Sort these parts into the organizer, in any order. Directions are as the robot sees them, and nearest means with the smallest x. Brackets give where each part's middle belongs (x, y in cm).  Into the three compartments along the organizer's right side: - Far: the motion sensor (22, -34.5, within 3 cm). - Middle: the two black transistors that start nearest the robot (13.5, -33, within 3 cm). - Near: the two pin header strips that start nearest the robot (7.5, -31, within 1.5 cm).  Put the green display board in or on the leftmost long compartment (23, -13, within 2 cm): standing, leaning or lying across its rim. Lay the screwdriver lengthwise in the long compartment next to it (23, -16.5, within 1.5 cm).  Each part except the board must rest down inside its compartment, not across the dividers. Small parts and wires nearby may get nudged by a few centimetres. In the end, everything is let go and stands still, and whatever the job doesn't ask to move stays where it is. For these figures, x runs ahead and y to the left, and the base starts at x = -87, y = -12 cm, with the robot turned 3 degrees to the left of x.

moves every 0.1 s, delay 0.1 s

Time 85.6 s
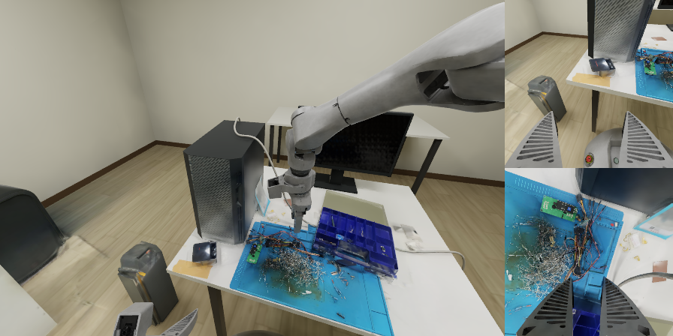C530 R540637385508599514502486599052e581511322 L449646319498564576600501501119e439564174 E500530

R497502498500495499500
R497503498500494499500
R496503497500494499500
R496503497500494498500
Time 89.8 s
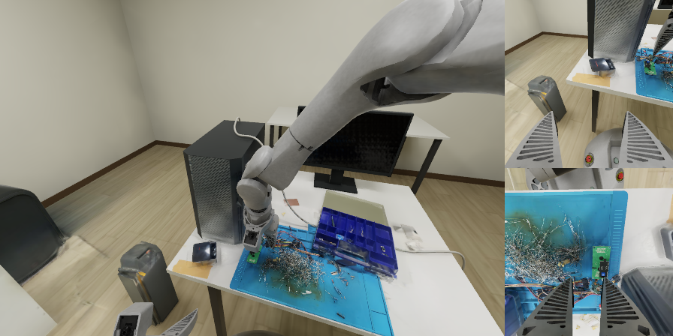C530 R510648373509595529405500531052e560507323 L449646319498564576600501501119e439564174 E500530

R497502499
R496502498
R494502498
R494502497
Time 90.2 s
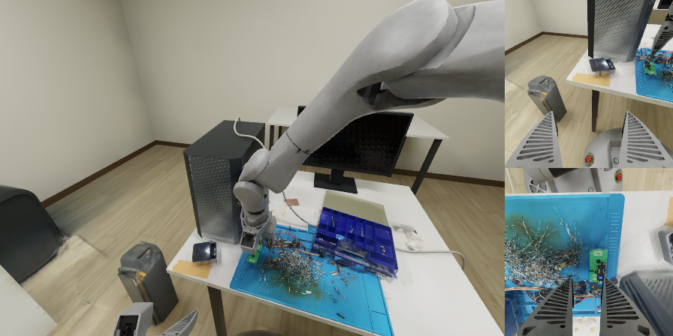C530 R508649373509595529405500531052e559509324 L449646319498564576600501501119e439564174 E500530

R495503497
R496502497
R496502497
R496502497e502508502
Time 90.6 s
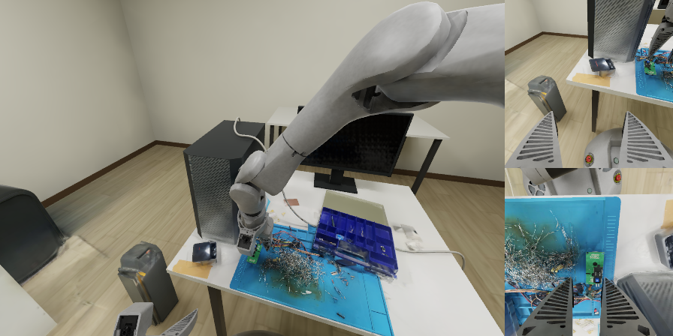C530 R506649372509595530405500531052e558511324 L449646319498564576600501501119e439564174 E500530

R496502497e502509502
R498503498
R497502498
R497501499
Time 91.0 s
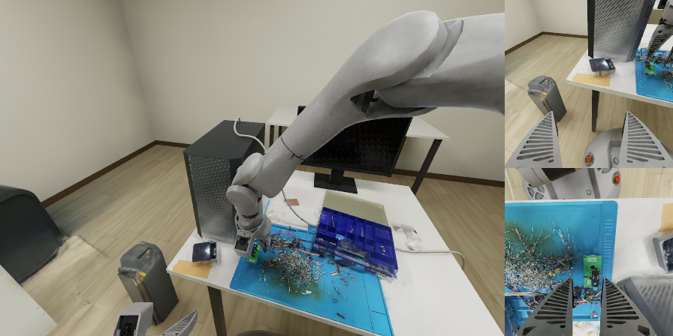C530 R504650371509595529405500531052e557512324 L449646319498564576600501501119e439564174 E500530

R497501499
R496501498
R496502498
R496502498e501509501
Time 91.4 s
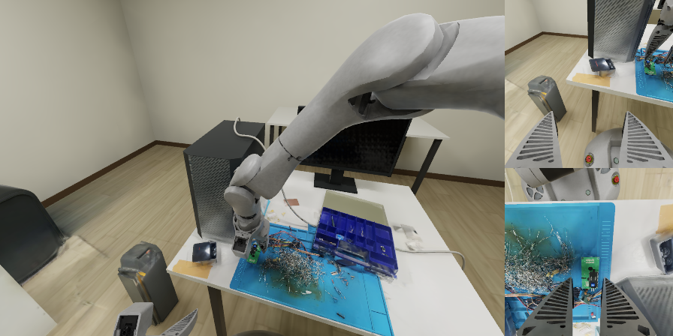C530 R503651371509595530405500531052e557513324 L449646319498564576600501501119e439564174 E500530

R496502498e502509501
R499502499
hold
hold
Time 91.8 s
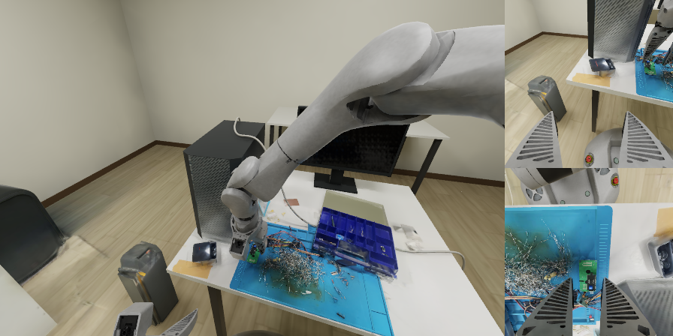C530 R502651370509595529405500531052e557515325 L449646319498564576600501501119e439564174 E500530

hold
hold
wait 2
R501504501
R501509503
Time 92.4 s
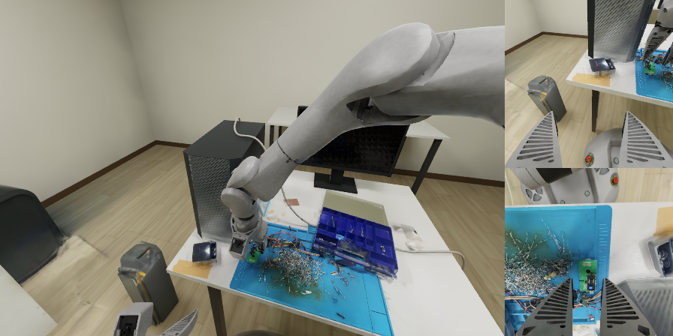C530 R502651370510595529405500532052e557516325 L449646319498564576600501501119e439564174 E500530

R502512504
R501513503
R500511500
R500510500
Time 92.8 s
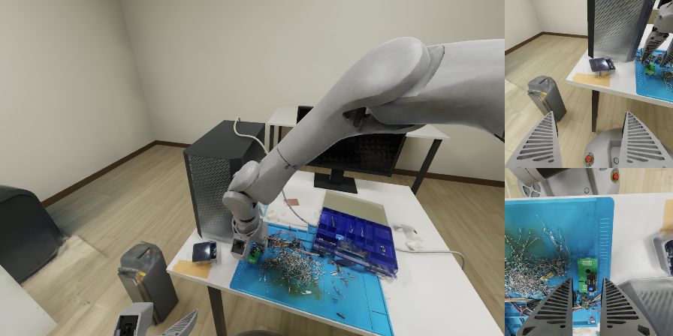C530 R503655372510595530405500533052e557519325 L449646319498564576600501501119e439564174 E500530

R500508499e503511501
R499507498e503510501
R501506497
R501504499
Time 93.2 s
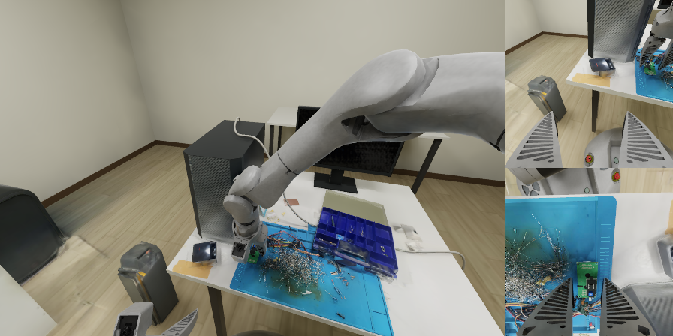C530 R502658372510595529405500532052e557522325 L449646319498564576600501501119e439564174 E500530

R500502500500500500495
R500501500500500500495
R501500500500500500494
R501500500500500500494
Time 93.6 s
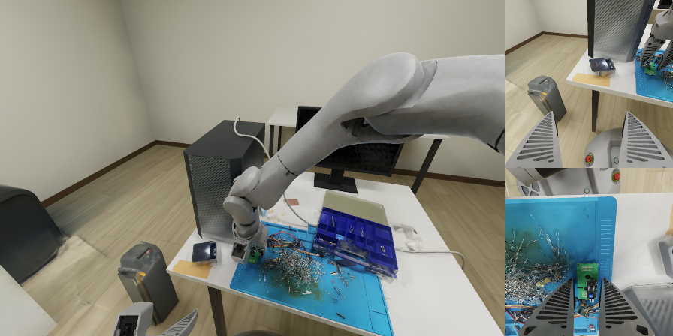C530 R502658372510595529405500532045e557523325 L449646319498564576600501501119e439564174 E500530

R500500500500500500494
R500500500500500500494
R500500500500500500494
R500500500500500500494
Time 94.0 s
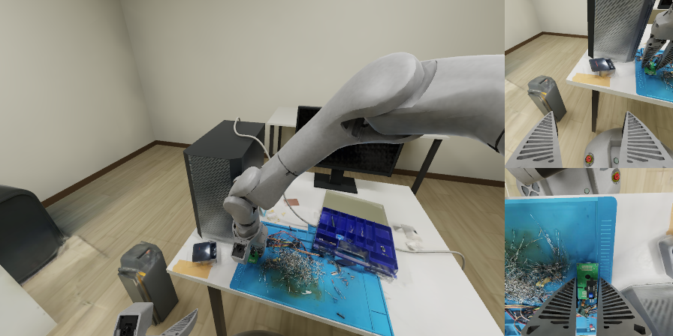C530 R502658372510595529405500532035e557523325 L449646319498564576600501501119e439564174 E500530

R500500500500500500494
R500500500500500500495
R500500500500500500495
R500497500500500500507
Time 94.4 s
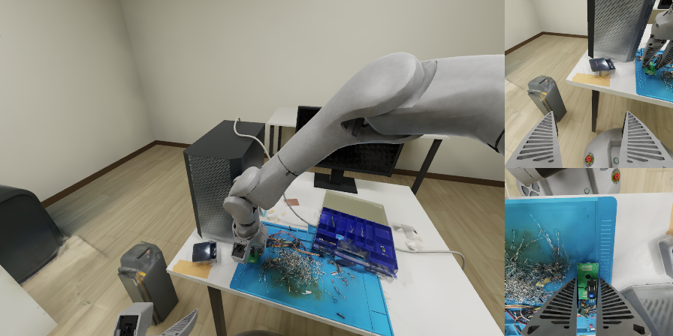C530 R502658372510595529405500532034e557522325 L449646319498564576600501501119e439564174 E500530

R500494500
R500489499
R500485499
R500489499
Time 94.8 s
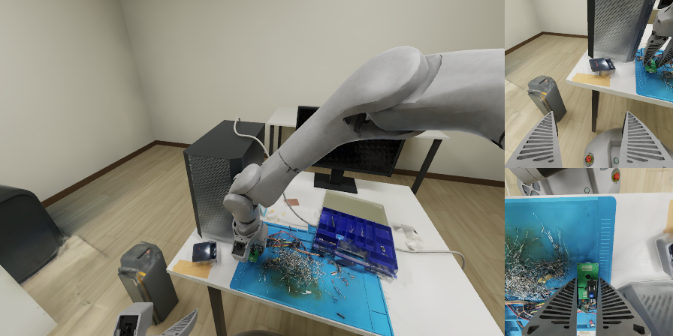C530 R503656373510595530405500532034e558521325 L449646319498564576600501501119e439564174 E500530

R500489498
R499487497
R499490499
R500496498
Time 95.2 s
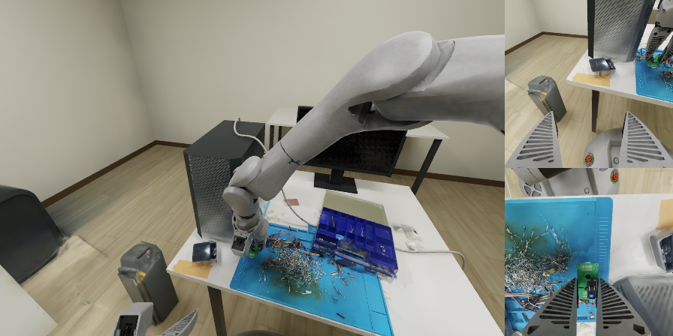C530 R503651373510595530405500532034e559517325 L449646319498564576600501501119e439564174 E500530

R499499497
R499499497
R499499497
R499499498e503504500
Re503504500
